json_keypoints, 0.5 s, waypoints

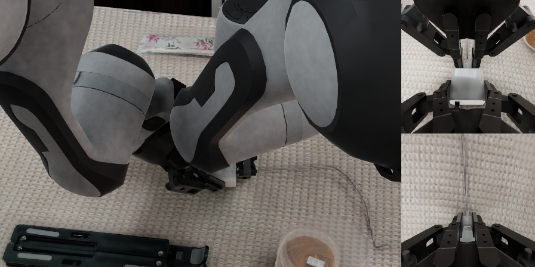R 451 -68 30, 0 -3 -100, -99 -11 1, 13. L 446 -22 20, 7 -72 -69, -99 -11 0, 45. Camera -92 -59 868, 58 6 -81, 11 -99 0
{"right": {"points": [451.7, -64.8, 149.9, 467.9, -66.1, 29.8, 434.7, -69.7, 30.0]}, "left": {"points": [436.9, 64.4, 103.3, 413.2, -25.3, 20.4, 478.3, -18.2, 20.1]}}

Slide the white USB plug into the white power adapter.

{"right": {"points": [451.1, -64.8, 150.0, 482.0, -64.4, 30.2, 421.8, -70.9, 29.9]}, "left": {"points": [436.8, 61.1, 103.1, 398.1, -30.3, 20.4, 493.2, -20.1, 20.0]}}
